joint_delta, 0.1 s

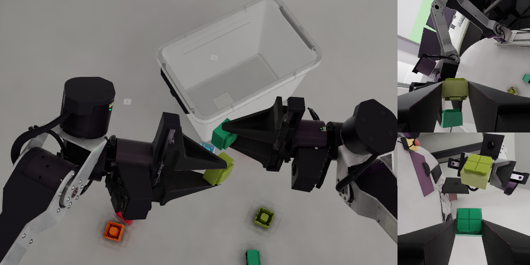R joints 13 87 51 47 -70 -70, 312 -45 330, 10 99 6, 18 -8 98, 31. L joints -29 86 82 -36 61 101, 244 -19 358, -8 -95 -30, -39 30 -87, 31. Camera 49 11 946, 40 -2 -92, -5 -100 0

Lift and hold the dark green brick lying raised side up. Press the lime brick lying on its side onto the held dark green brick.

R500500500500500502469 L500500500500500500469
